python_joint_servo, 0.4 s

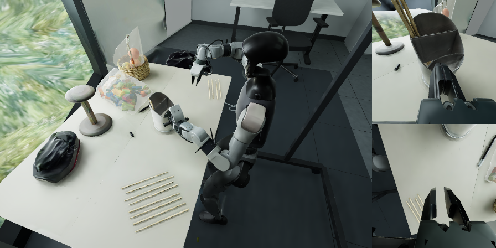R joints -73 -80 56 -10 19 37 77, 292 -194 155, 16 22 -96, 99 -6 15, 14. L joints -20 26 -13 -19 -26 36 -14, 357 41 117, 76 -60 -22, -62 -79 1, 0. Camera 77 655 757, 21 -66 -72, -95 -30 0
right.servo_j([-1.268, -1.401, 0.978, -0.167, 0.328, 0.639, 1.340])
right.gripper.move(0.014)
left.servo_j([-0.343, 0.455, -0.219, -0.334, -0.462, 0.636, -0.242])
left.gripper.move(0.000)

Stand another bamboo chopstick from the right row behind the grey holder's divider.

right.servo_j([-1.034, -1.526, 1.200, -0.287, 0.027, 0.409, 1.233])
left.servo_j([-0.347, 0.459, -0.220, -0.339, -0.469, 0.669, -0.236])
